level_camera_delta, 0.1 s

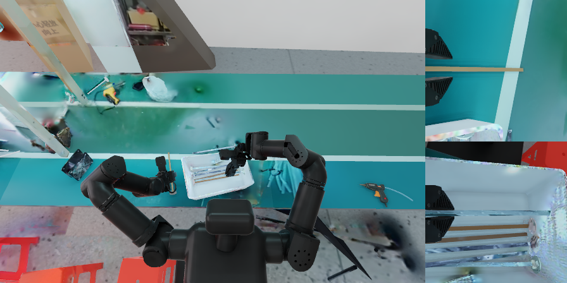R 91 1205 492, -30 93 -20, -21 14 97, 9. L -250 1235 495, -10 90 42, 98 1 22, 27. Camera 1318, 0 86 51, 100 0 0

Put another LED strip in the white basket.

R500512502500500500491 L501510502501501500501
